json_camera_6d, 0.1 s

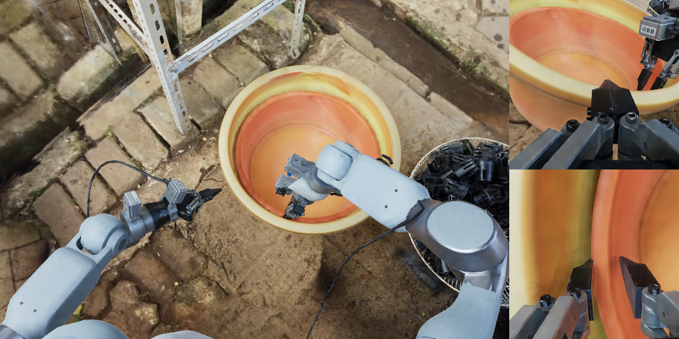R 87 125 1185, -33 47 82, 35 -75 56, 23. L -92 54 1084, 82 -32 48, 56 62 -55, 0. Camera 1332, 0 -33 -94
{"right": {"position": [0.087, 0.125, 1.185], "rotation": [-0.878, -0.471, -0.081, 0.350, -0.749, 0.563], "gripper": 0.023}, "left": {"position": [-0.092, 0.054, 1.084], "rotation": [0.118, -0.719, -0.685, 0.560, 0.618, -0.552], "gripper": 0.000}}

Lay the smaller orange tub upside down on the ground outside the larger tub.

{"right": {"position": [0.082, 0.112, 1.159], "rotation": [-0.878, -0.471, -0.085, 0.341, -0.741, 0.579], "gripper": 0.000}, "left": {"position": [-0.092, 0.053, 1.085], "rotation": [0.119, -0.719, -0.685, 0.560, 0.618, -0.552], "gripper": 0.000}}
